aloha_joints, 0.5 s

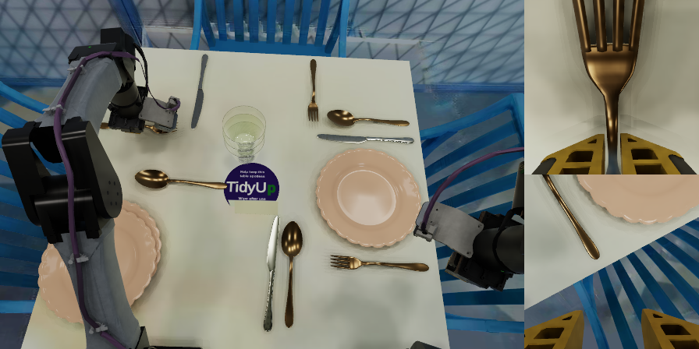R joints -17 65 57 -72 0 -79, 191 -288 160, 16 -5 -98, 87 -46 17, 34. L joints 8 141 119 -60 -9 101, 495 326 25, 10 17 -98, -99 5 -9, 6. Camera 93 25 698, 38 1 -92, 2 -100 0
[0.145, 2.466, 2.070, -1.056, -0.156, 1.760, 0.06, -0.295, 1.131, 0.988, -1.256, 0.003, -1.385, 0.36]

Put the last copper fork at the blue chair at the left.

[0.145, 2.466, 2.070, -1.054, -0.156, 1.760, 0.22, -0.295, 1.131, 0.988, -1.256, 0.003, -1.385, 0.36]
